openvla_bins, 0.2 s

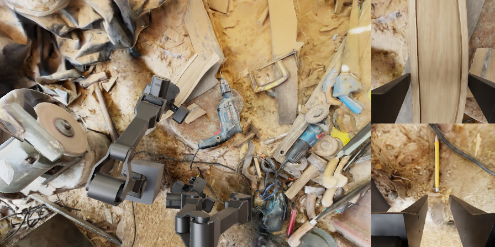R 30 315 999, 1 12 99, 89 45 -6, 30. L -57 -90 881, 26 -23 94, 80 59 -8, 75. Camera 903, 0 -12 -99

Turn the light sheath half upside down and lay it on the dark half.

129 129 128 128 128 127 89 129 128 128 128 128 128 184
